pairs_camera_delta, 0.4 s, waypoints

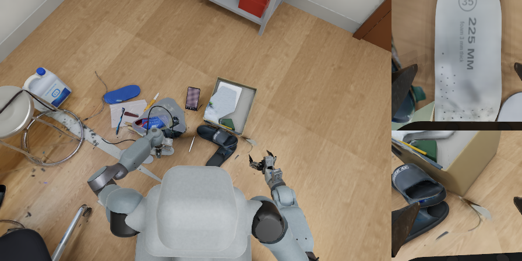R 342 121 1273, -19 -60 78, 97 -23 6, 101. L -224 123 1518, -1 30 95, -15 94 -30, 101. Camera 1496, 1 -30 -95

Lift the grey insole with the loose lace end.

L: position x=-1 y=+4 z=+8 rotation rx=-0.1 ry=-0.1 rz=+0.2
